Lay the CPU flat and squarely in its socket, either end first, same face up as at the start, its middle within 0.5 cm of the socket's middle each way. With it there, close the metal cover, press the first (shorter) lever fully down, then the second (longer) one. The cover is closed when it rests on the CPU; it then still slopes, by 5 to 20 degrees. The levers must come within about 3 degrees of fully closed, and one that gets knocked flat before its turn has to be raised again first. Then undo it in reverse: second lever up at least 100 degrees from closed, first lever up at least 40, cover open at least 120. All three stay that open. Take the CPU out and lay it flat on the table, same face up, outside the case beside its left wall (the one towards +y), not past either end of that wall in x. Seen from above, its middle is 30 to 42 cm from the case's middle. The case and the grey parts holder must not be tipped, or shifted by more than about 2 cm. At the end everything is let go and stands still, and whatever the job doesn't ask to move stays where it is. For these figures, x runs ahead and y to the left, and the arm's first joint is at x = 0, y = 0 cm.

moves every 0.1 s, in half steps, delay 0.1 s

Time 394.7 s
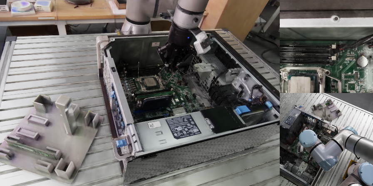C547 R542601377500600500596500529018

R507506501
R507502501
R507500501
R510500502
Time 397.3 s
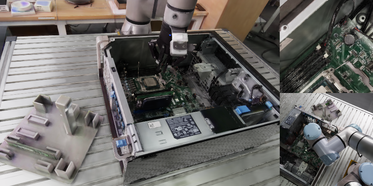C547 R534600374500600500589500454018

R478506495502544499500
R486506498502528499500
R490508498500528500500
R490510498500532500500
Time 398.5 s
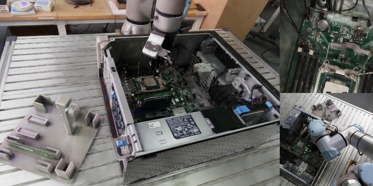C547 R528603372500600500549500413018

R496508500500516500539
R498508501500510500539
R499508503502508499538
R501508502500508500525
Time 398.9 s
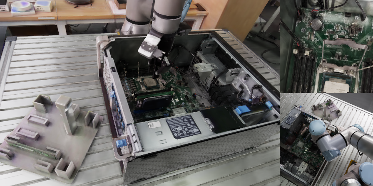C547 R527604372500600500541500409038

R501508502500508500512
R501508502500506500500
R501508502502506499500
R501508502502506499500
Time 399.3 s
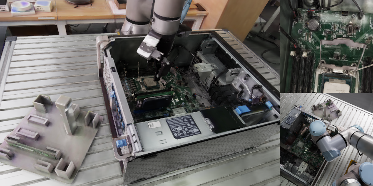C547 R527606372500600500536500407057

R500508500500506500500
R498506501500506500500
R499506503500506500500
R499508503502508499500
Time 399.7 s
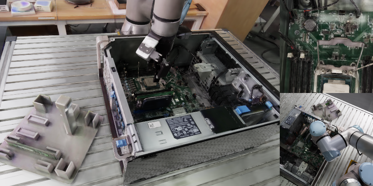C547 R527606372500600500533499406057

R501508502500508500500
R501506502
hold
hold
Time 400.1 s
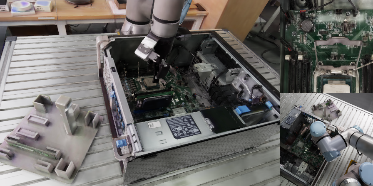C547 R527608372500600499529499404057

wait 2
R498506501
R497510499
R497514499
R497514499
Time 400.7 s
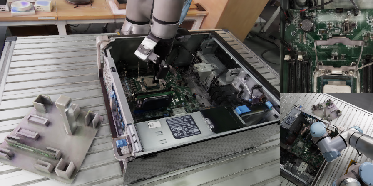C547 R527609372500600499529499404057

R496512500
R496512500
R498510501
R498510501
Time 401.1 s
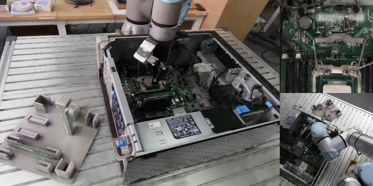C547 R526611372500600499529499404057

R498508501
R498508501
R498506501
R498506501
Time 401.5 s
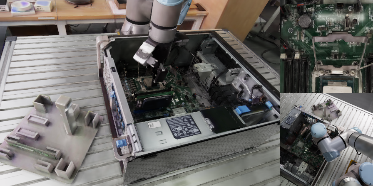C547 R526612372500600499529499404057

R498506501
R498506501
R498506501
R500506500
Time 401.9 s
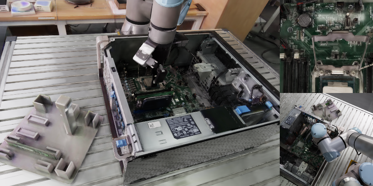C547 R526613372500600499529499404057

R500508500
R500508500
R500508500
R500506500
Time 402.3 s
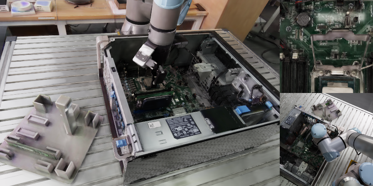C547 R526614372500600499529499404057

R498504501
hold
hold
hold
R500500500503502501473
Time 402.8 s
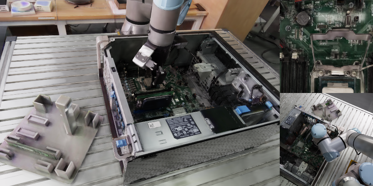C547 R526614372500600499529499404057

R500500500503502501473
R500500500500500500474
R500502500500500500484
R501500502500500500484
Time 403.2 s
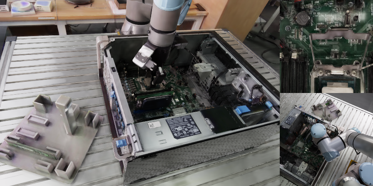C547 R526614372500600500529500404046

R501500502502500499484
R500500500
R500500500
hold
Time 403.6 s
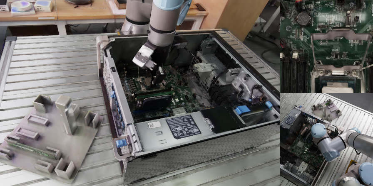C547 R526614372500600500529500404046

hold
hold
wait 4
R500488500
R500476500
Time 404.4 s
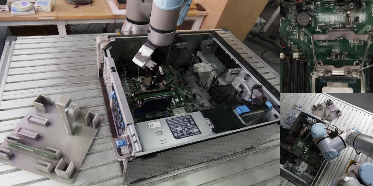C547 R526614372500600501529500404046

R499478498
R500490500
hold
hold
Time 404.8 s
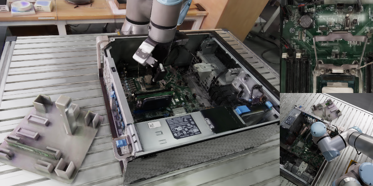C547 R526611372500600500529500404046

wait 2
R500492496
R499468487498498501490
R498432477498494501490
R498398472498492501490
R502372475500492500490
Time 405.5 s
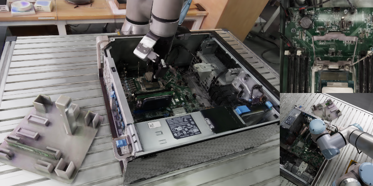C547 R526601369500600500532500405046

R505358487500492500490
R509352500500490500490
R510364513500490500490
R509388518500492500490
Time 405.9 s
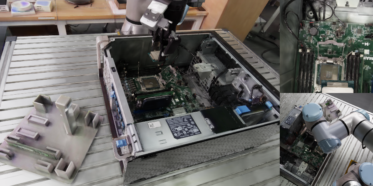C547 R526578368500600500536500407046

R507428514
R503466507
R503492501
hold
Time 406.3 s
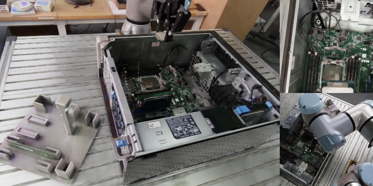C547 R527566370500600501538500408046

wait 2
R507498497500498500490
R525494488500492500490
R555490476500482500490
R588486467498472501490
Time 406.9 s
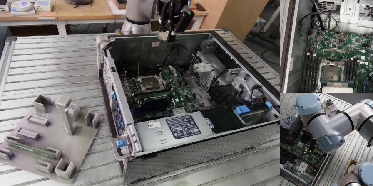C547 R532565369500600501543500410045

R622484463498464501490
R651484464500460500490
R678488474502454499490
R700492492500452500490
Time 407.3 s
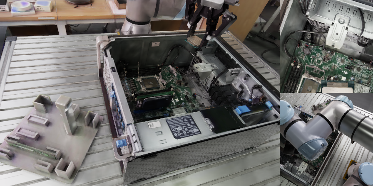C547 R558562362500600500564500423045

R716498513500450500490
R722504535500450500490
R721510556500452500490
R709516574500456500490
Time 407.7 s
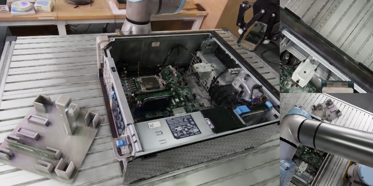C547 R598562367500600500585500447045

R686518585500462500490
R653518585500466500490
R614514573500474500490
R570510546500484500490
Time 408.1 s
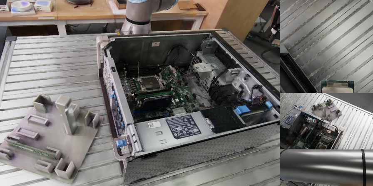C547 R625565381500600500594500466045

R530504521500494500490
R507502506
hold
hold
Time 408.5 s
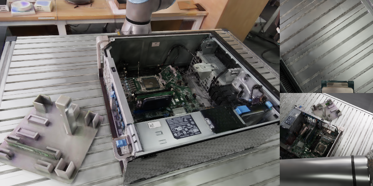C547 R632566385500600500595500470045

hold
R504516498
R507554492
R514606487
R512650488
R506674493
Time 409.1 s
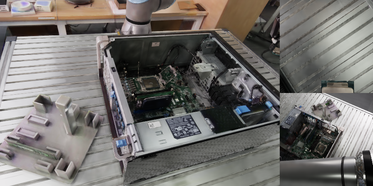C547 R634581383500600500595500470045

R496678502
R489662510
R486630513
R488584512
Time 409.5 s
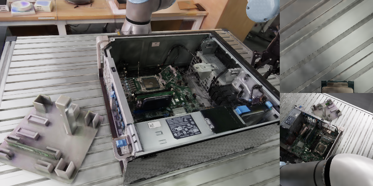C547 R633611384500600500595500470045

R494538505
R496510502
hold
hold
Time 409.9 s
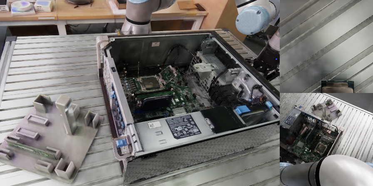C547 R632616385500600500595500470045

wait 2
R500506500
R500508500
R500510500
R500508500
R500510500
R500508500
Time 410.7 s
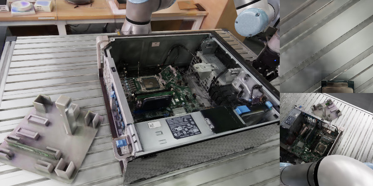C547 R632617385500600500595500470045

R498508501
R498506501
R500506500
R500506500
